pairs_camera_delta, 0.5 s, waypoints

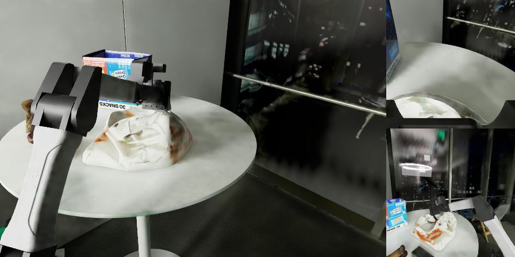R -109 -75 945, 31 -8 95, 95 11 -30, 48. Camera 442, 5 -90 -43

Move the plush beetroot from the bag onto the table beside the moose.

position x=+1 y=+10 z=+1 rotation rx=-1.1 ry=+0.6 rz=+0.5 grip=-1
